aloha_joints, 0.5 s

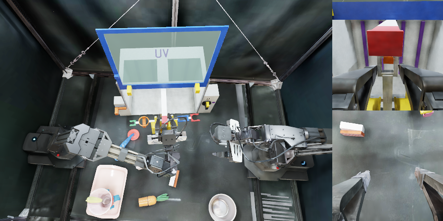R joints -1 -39 45 0 48 0, 2 -190 219, 0 58 -82, 100 -1 0, 61. L joints -12 38 -14 79 108 -116, 108 17 229, 99 16 -3, 16 -99 0, 30. Camera -192 -4 1000, 39 2 -92, 6 -100 1
[-0.208, 0.659, -0.240, 1.371, 1.892, -2.024, 0.48, -0.026, -0.679, 0.784, 0.008, 0.836, -0.003, 0.98]

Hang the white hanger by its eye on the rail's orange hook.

[-0.214, 0.660, -0.250, 1.338, 1.879, -2.033, 0.00, -0.026, -0.679, 0.784, 0.008, 0.836, -0.003, 1.00]
